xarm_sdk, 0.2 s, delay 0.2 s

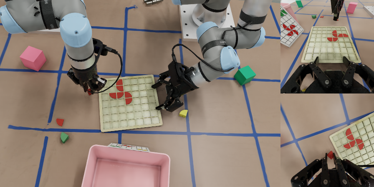R 413 -122 43, -1 0 -100, 33 95 0, 25. L 421 117 10, 9 -70 -71, -99 -14 0, 89. Camera 866 10 817, -50 6 -87, 0 100 7
right.set_servo_cartesian([413.2, -121.8, 43.1, -179.8, -0.4, 161.0])
right.set_gripper_position(236)
left.set_servo_cartesian([421.2, 116.5, 10.2, 179.7, -44.8, -81.8])
left.set_gripper_position(850)

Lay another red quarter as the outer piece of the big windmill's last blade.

right.set_servo_cartesian([398.3, -21.3, 32.7, -180.2, -0.3, 202.3])
right.set_gripper_position(2)
left.set_servo_cartesian([421.3, 116.6, 10.2, 179.7, -44.8, -81.8])
